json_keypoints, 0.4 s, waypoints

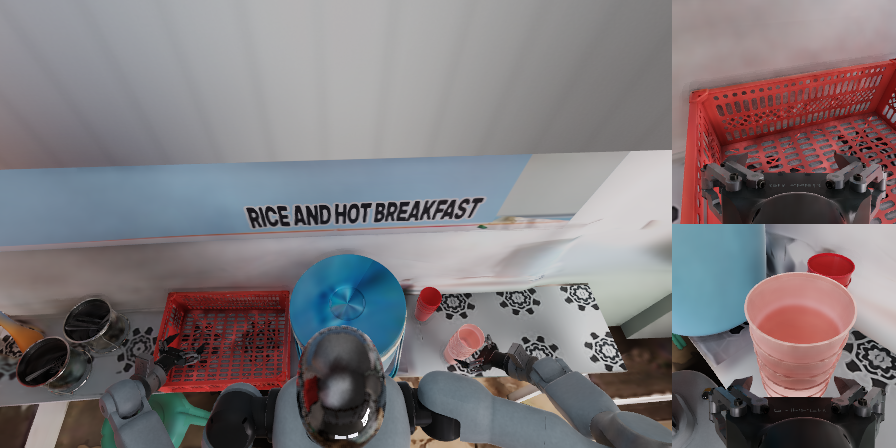R 222 -420 124, 50 52 -69, 72 -69 0, 96. L 295 474 151, 74 -28 -61, -35 -94 1, 102. Camera -120 9 1395, 56 -2 -83, -5 -100 -1
{"right": {"points": [162.8, -482.8, 207.5, 180.2, -380.1, 124.2, 264.4, -460.5, 124.0]}, "left": {"points": [205.5, 507.8, 223.7, 273.6, 417.1, 151.4, 315.7, 531.4, 150.1]}}

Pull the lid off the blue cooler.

{"right": {"points": [134.4, -513.0, 247.8, 151.7, -409.8, 164.7, 236.4, -491.0, 164.4]}, "left": {"points": [206.5, 507.7, 224.9, 274.8, 416.8, 152.9, 317.0, 531.0, 151.7]}}
